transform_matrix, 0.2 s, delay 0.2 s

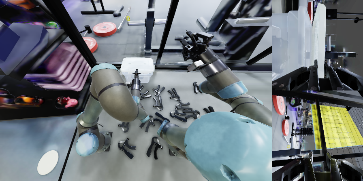R 498 -216 552, 85 48 24, -20 -13 97, 38. L 580 35 222, 100 -2 0, 0 1 100, 18. Camera 78 5 763, 48 5 -88, 5 -100 -3
right matrix: -0.494 -0.201 0.846 0.498 0.869 -0.126 0.478 -0.216 0.010 0.971 0.237 0.552; gripper: 0.038
left matrix: 0.018 0.000 1.000 0.580 1.000 0.009 -0.018 0.035 -0.009 1.000 0.000 0.222; gripper: 0.018

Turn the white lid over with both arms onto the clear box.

right matrix: -0.494 -0.200 0.846 0.498 0.869 -0.126 0.478 -0.216 0.011 0.972 0.236 0.552
left matrix: 0.020 0.002 1.000 0.580 1.000 0.010 -0.020 0.035 -0.010 1.000 -0.002 0.222; gripper: 0.003
